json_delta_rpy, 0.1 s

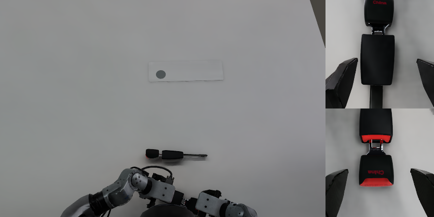R 150 -97 56, 22 58 -78, 94 -35 0, 70. L 169 8 54, -25 -61 -76, -94 33 4, 71. Camera 75 20 1020, 39 0 -92, 1 -100 0

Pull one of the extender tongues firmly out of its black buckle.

{"right": {"position": {"x": -0.4, "y": 1.1, "z": -0.3}}, "left": {"position": {"x": 0.2, "y": -1.7, "z": -0.7}, "grip": 0.86}}
